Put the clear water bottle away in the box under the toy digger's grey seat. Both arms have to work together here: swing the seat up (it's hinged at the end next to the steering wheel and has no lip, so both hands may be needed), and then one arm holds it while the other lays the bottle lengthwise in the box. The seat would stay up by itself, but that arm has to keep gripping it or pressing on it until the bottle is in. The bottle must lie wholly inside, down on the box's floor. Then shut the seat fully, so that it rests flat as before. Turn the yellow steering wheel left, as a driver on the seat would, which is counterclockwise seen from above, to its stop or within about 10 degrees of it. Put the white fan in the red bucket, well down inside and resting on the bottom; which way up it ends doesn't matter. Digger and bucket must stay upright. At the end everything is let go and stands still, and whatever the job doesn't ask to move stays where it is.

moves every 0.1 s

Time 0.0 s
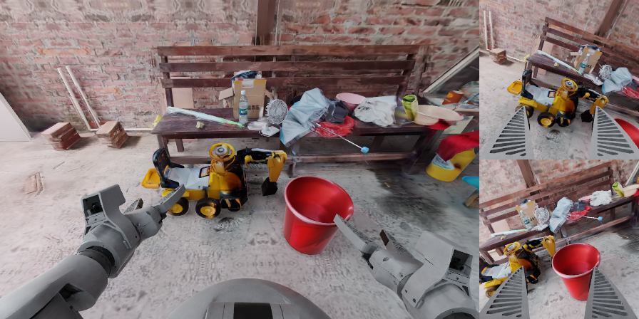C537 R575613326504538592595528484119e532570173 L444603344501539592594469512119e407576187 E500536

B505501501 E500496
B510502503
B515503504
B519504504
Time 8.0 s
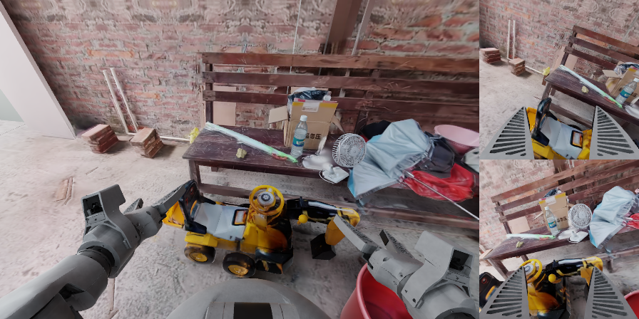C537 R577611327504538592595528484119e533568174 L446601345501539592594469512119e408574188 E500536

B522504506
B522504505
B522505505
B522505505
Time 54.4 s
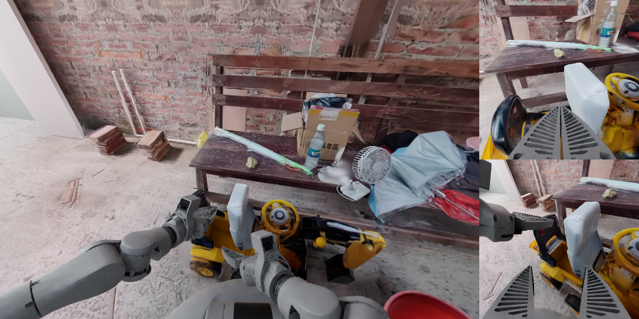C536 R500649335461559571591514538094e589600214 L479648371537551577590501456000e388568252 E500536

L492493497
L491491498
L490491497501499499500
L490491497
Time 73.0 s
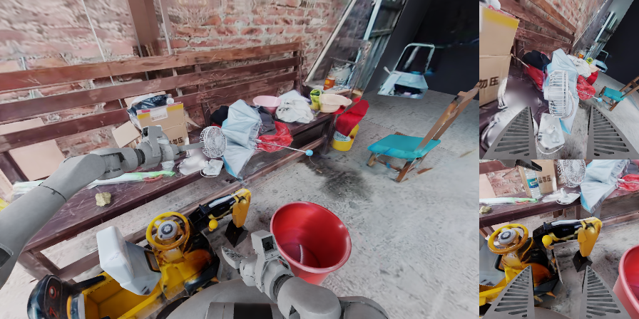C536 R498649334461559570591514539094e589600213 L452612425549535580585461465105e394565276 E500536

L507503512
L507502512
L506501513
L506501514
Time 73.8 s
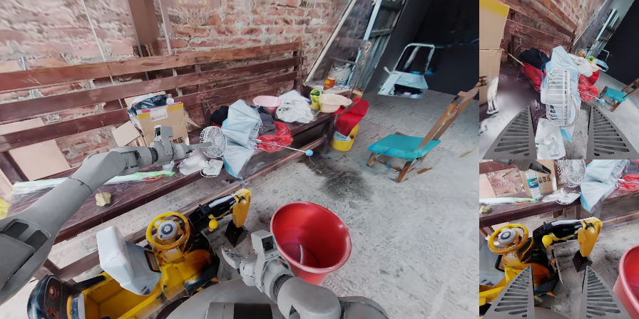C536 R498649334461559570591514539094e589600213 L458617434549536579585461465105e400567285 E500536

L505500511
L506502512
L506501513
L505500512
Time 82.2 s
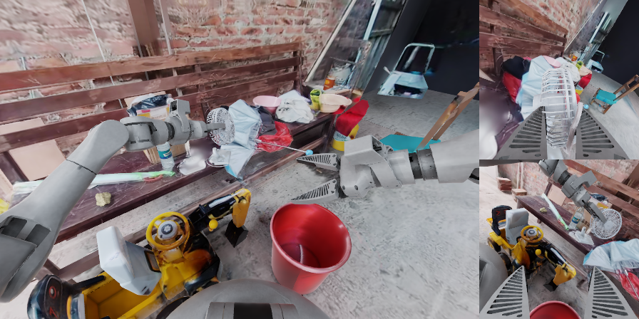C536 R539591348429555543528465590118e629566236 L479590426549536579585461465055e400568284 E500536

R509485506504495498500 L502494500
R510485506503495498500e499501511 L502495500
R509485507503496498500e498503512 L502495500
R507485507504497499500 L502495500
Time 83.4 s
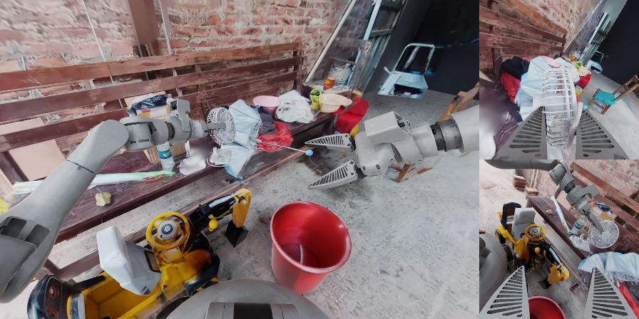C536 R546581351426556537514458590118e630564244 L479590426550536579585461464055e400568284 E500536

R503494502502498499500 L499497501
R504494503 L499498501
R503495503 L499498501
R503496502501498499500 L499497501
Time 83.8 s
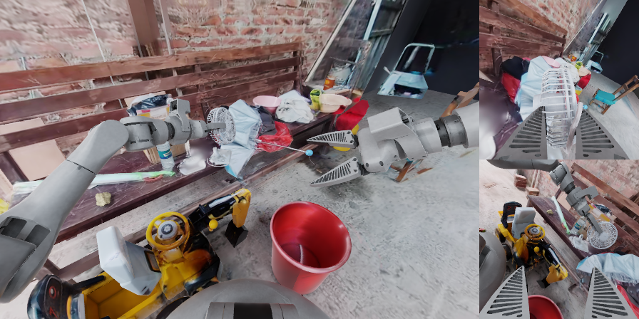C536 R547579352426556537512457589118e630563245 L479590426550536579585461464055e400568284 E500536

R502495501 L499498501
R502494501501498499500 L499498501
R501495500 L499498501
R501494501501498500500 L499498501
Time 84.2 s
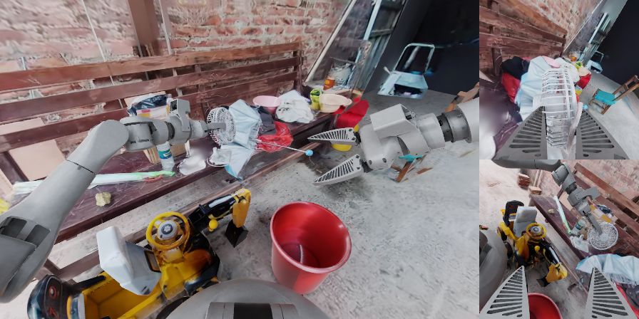C536 R548578352426557536509456589118e631562247 L479590426550536579585461464055e400568284 E500536

R502494501 L499498501
R502494501501498500500 L500498500
R501495501 L500498500
R500496501
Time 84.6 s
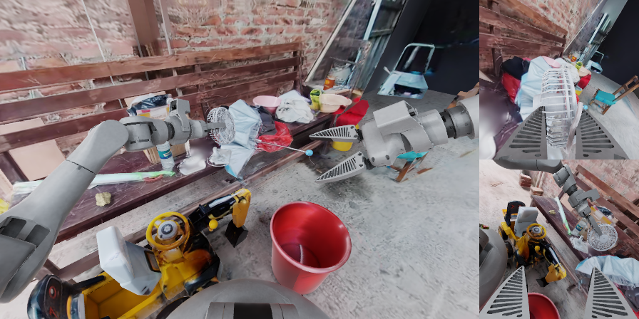C536 R549576353426557535507455589118e631561248 L479590426550536579585461464055e400568284 E500536

R499497500
R499498499
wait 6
L503500495502503502490
L506501489504506503490
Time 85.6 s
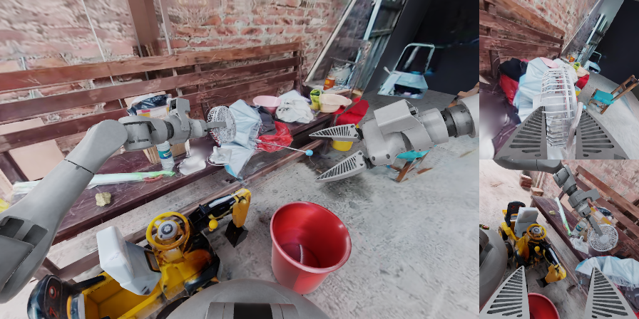C536 R549576353425557535507455589118e631561248 L480588425552534578584462461055e399567283 E500536

L506505487504507504490
L506507486503506505490
L503505491501504503490
L504505491502504503490
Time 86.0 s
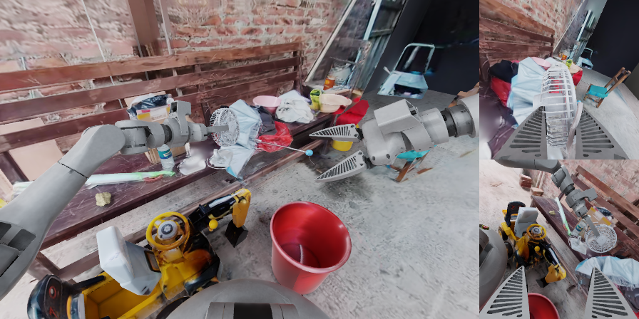C536 R549576353425557535507455589118e631561248 L483589420557533575582468453055e397565281 E500536

L504506489503506504490
L507506487503507504490
L505506487503507505490
L503505492502504503490
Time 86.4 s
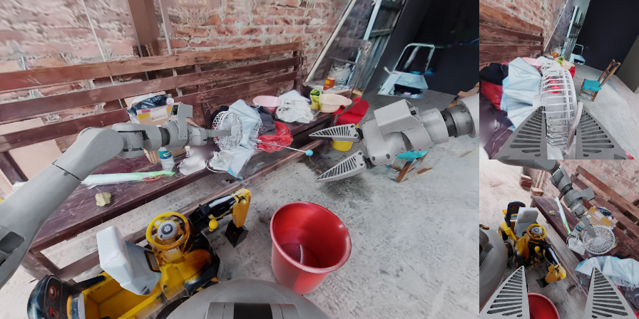C536 R549576353425557535507455589118e631561248 L485590416562533571579474444055e395563280 E500536

L503505492502504503490
L506506488503506504490
L506505487504507504490
L505505487504507504490
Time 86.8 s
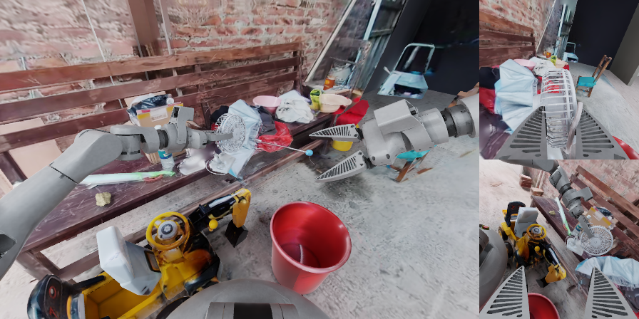C536 R549576353425557535507455589118e631561248 L488591411567532567574481436055e393562278 E500536

L503505492502504503490
L503505492502504503490
L506505488503506504490
L506505487503507505490
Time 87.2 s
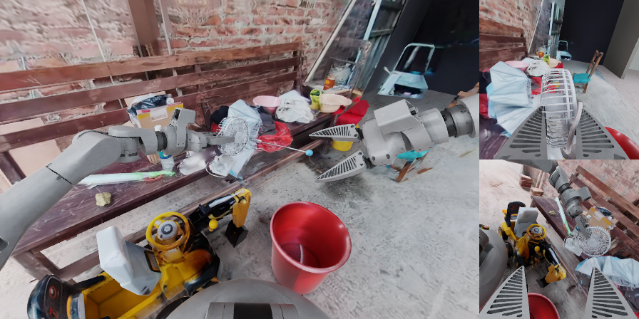C536 R549576353425557535507455589118e631561248 L490592407570532563570487429055e392560278 E500536

L506505487503507505490
L503502493502504503490
L504502492503504502490
L506504489504506504490
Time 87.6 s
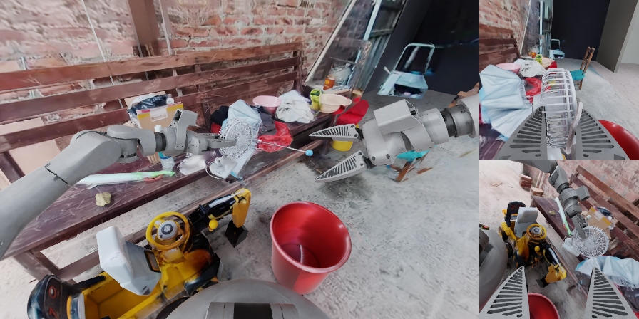C536 R549576353425557535507455589118e631561248 L492592403574533559564493424055e391559277 E500536

L506506487503507504490
L506504487503507504490
L502502493502504503490
L503503493503504503490
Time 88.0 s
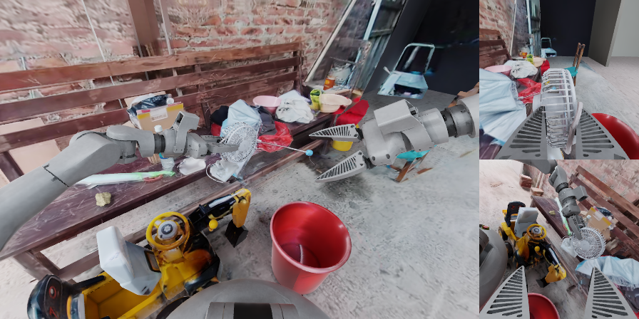C536 R549576353425557535507455589118e631561248 L494593398577534554558498418055e390557277 E500536

L505503490504506504490
L507504487503507504490
L506503488504507504490
L504502493503505503490
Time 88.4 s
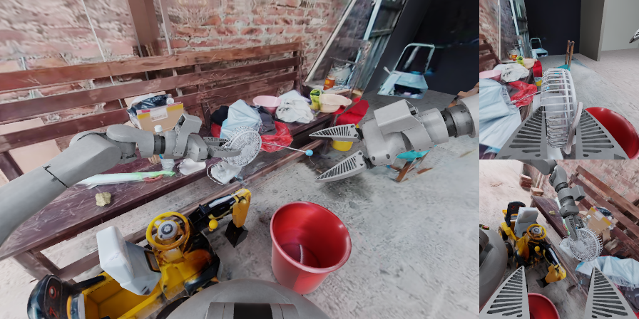C536 R549576353425557535507455589118e631561248 L497594393580535548550505413055e390556277 E500536

L503502493502504503490
L504503490503505504490
L506504487504507504490
L507504487504508504490
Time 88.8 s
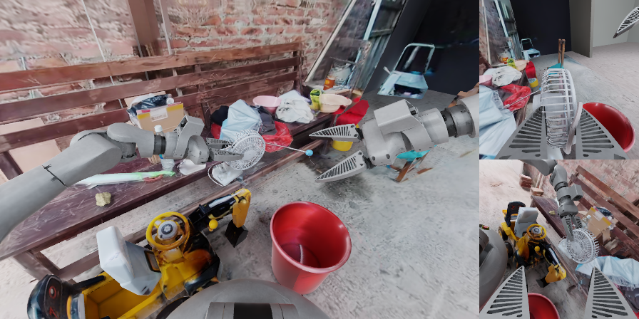C536 R549576353425557535507455589118e631561248 L499595388583537542541512410055e390555277 E500536

L503503494502504503490
L502502495502503503490
L504504490503506504490
L506504487504507504490
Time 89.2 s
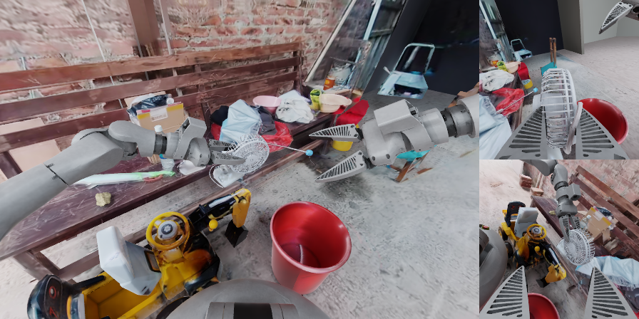C536 R549576353425557535507455589118e631561248 L501596385584539537533517407055e390554278 E500536

L505503489504507504490
L503503493502504503490
L503502494502504503490
L505504490503506504490
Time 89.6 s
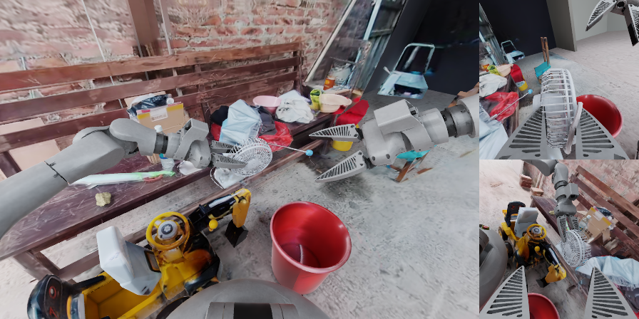C536 R549576353425557535507455589118e631561248 L503597380585541532525522406055e390554279 E500536

L507503488504507504490
L506502489504506504490
L504502493503504502490
L504502493502504502490
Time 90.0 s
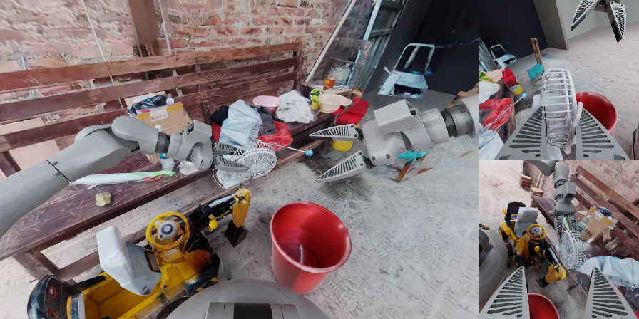C536 R549576353425557535507455589118e631561248 L505597376586543527516527405055e390553280 E500536

L504504492502505503490
L504503493503505503490
L504503494503504503490
L503503494502504503490
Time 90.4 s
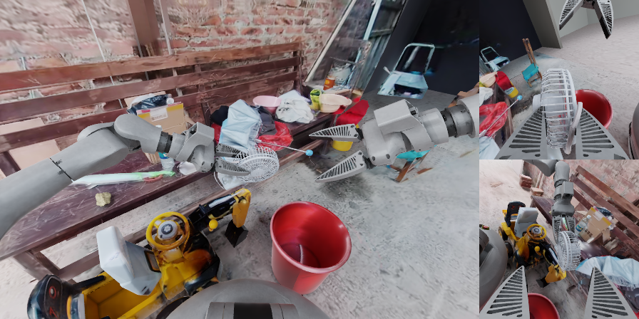C536 R549576353425557535507455589118e631561248 L507598373586546523508531405055e391553281 E500536

L504502493502504502490
L503502496502502501490
L502503496501502502490
L502504495501503502490
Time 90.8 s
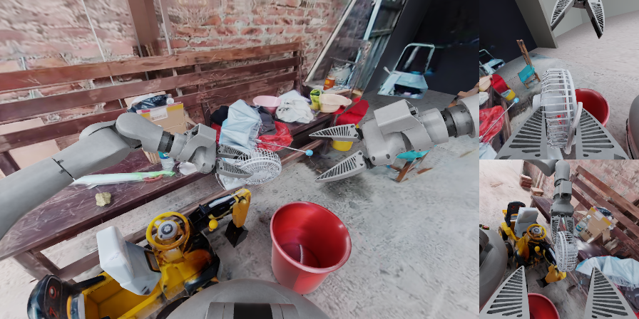C536 R549576353425557535507455589118e631561248 L508598371586547520503533406055e391552282 E500536

L502503496501502502490
L501503497501502502490
L501503497
L502502497501502501490
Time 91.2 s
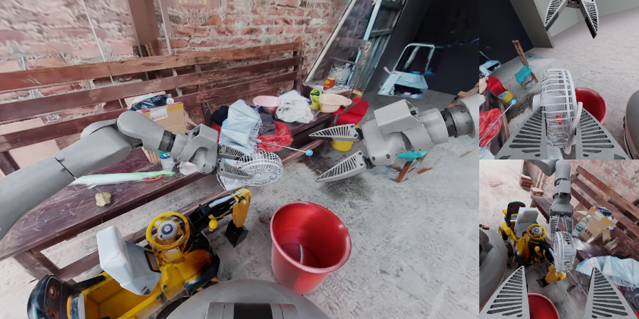C536 R549576353425557535507455589118e631561248 L509598369586548518500535406055e391552282 E500536

L502503497502502502490
L502503497502502502490
L502503497
L502503496501502501490
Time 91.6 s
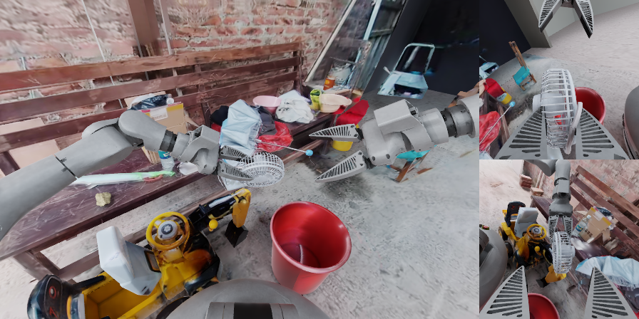C536 R549576353425557535507455589118e631561248 L510598367586549516497537407055e391552283 E500536

L502503496501503502490
L501502497501502502490
L501502499501501501490
L500503499
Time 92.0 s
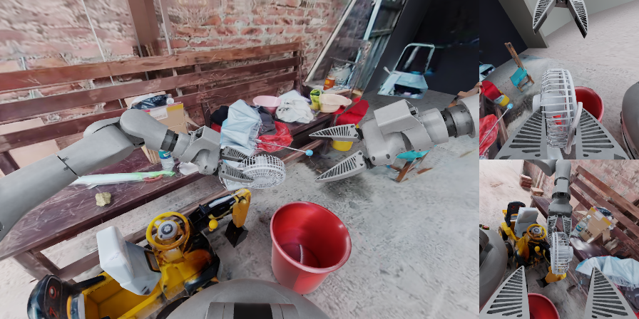C536 R549576353425557535507455589118e631561248 L510599366585550514493538408055e392552283 E500536

L500503500
L499503501
L499503501
L499503501
L499503501
hold
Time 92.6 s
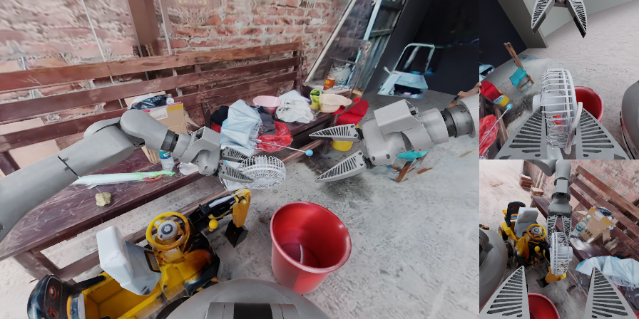C536 R549576353425557535507455589118e631561248 L510599366585550514493538408055e392552283 E500536

hold
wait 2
R490510505501500500484
R479519511501500500484
R479517511501500499492
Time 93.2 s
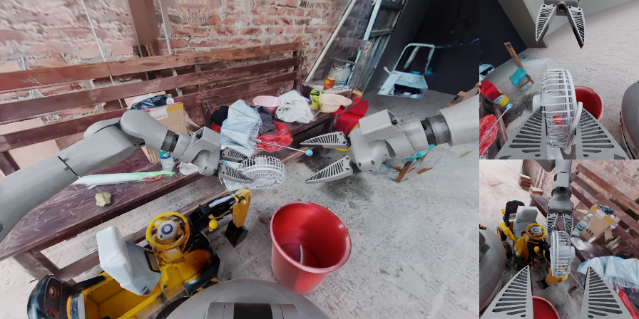C536 R544582355425557535508455589101e631561249 L510599366585550514493538408055e392552283 E500536

R479512512e494510516
R476514512e489520520
R484501511
R486500511
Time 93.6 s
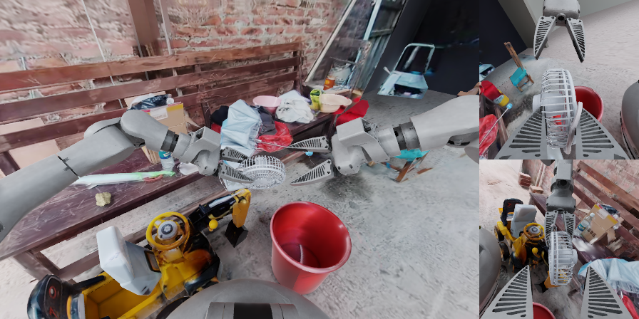C536 R536588359425557534507455589101e628565254 L510599366585550514493538408055e392552283 E500536

R481512511
R480510512e486519516
R483505511e486519514
R484505508
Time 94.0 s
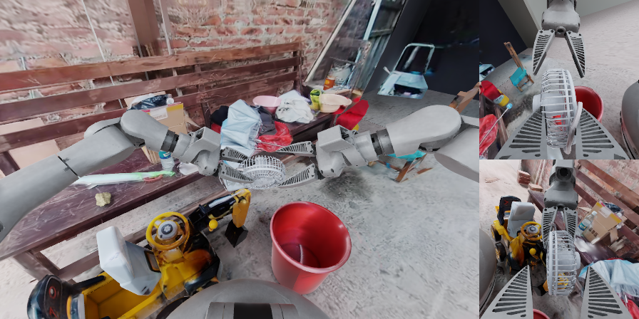C536 R529593362425557534507455589101e624571259 L510599366585550514493538408055e392552283 E500536

R492502505
R494501506
R494505506
R494504505
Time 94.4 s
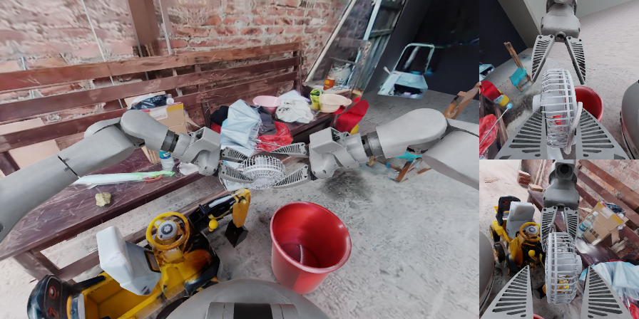C536 R525595364425557534507455589101e623573261 L510599366585550514493538408055e392552283 E500536

R496503505
R497503504
R497502505
R498503505
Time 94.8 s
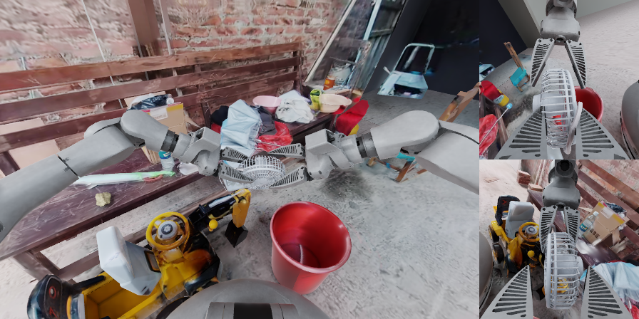C536 R523596364425557534507455589101e622574262 L510599366585550514493538408055e392552283 E500536

R498502504
R498503504
R499502503
R500500503
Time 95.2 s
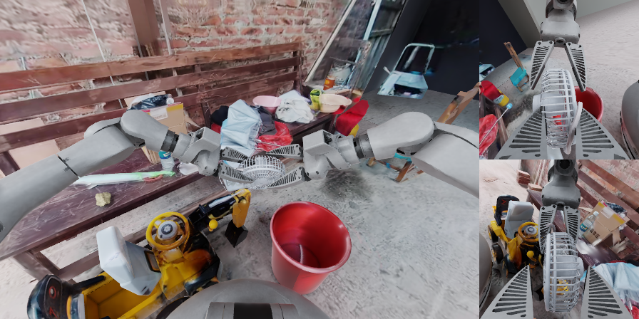C536 R522597365425556534507455589101e621574263 L510599366585550514493538408055e392552283 E500536

R501500502
R501500502
R501501502
R501501502
R501500502
R501500502
R502501502
R502501501
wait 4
R501501501500500500460
R500500501500500500460
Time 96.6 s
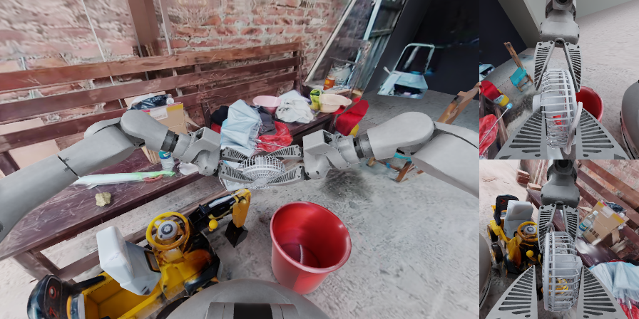C536 R523597365425556535507455589073e621575263 L510599366585550514493538408055e392552283 E500536

R500500501500500500460
R500499500500500500460
R500499500500500500460
R500500500500500500460
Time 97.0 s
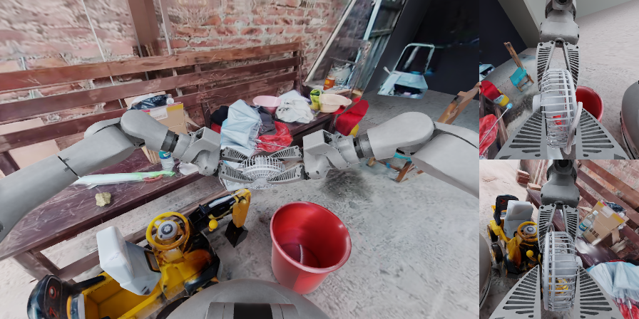C536 R523597365425556535507455589066e621575263 L510599366585550514493538408055e392552283 E500536

hold
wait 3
L500499500500500500540
L500499500500500500540
R500499501500500500460 L500499500500500500540
